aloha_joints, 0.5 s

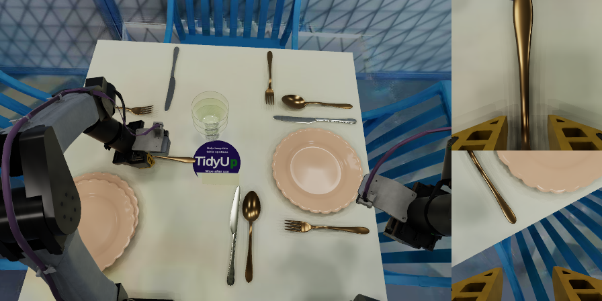R joints -17 65 57 -72 0 -79, 191 -289 161, 16 -5 -98, 87 -46 17, 34. L joints 10 120 79 -55 26 105, 357 217 22, -3 -45 -89, -100 7 0, 26. Camera 93 25 698, 38 1 -92, 2 -100 0
[0.170, 2.098, 1.372, -0.961, 0.448, 1.831, 0.28, -0.295, 1.131, 0.988, -1.256, 0.003, -1.385, 0.36]

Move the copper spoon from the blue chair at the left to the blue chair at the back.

[0.165, 2.104, 1.370, -0.947, 0.452, 1.821, 0.23, -0.295, 1.131, 0.988, -1.256, 0.003, -1.385, 0.36]
